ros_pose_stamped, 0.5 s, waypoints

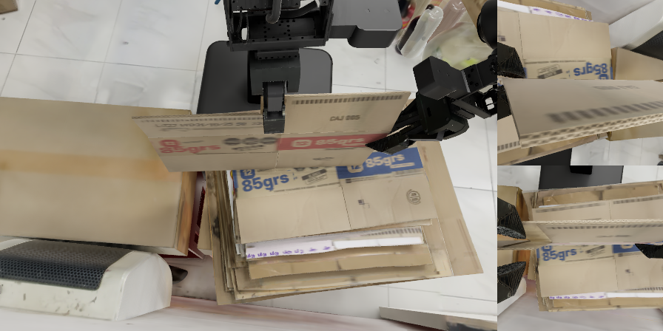R 349 20 447, 2 6 -100, 99 13 3, 29. L 310 219 295, 11 -55 -83, -99 -14 -3, 5. Camera 605 10 944, -32 -3 -95, -10 99 0
right_pose: {position: {x: 0.3494, y: 0.0198, z: 0.4473}, orientation: {x: -0.658, y: -0.752, z: -0.029, w: 0.011}}
right_gripper: {position: 0.0295}
left_pose: {position: {x: 0.3101, y: 0.2185, z: 0.2949}, orientation: {x: 0.719, y: -0.631, z: 0.230, w: 0.178}}
left_gripper: {position: 0.0055}

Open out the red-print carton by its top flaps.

right_pose: {position: {x: 0.3467, y: 0.0192, z: 0.4322}, orientation: {x: -0.657, y: -0.753, z: -0.027, w: 0.012}}
right_gripper: {position: 0.0300}
left_pose: {position: {x: 0.3101, y: 0.2185, z: 0.2949}, orientation: {x: 0.719, y: -0.631, z: 0.230, w: 0.179}}
left_gripper: {position: 0.0000}
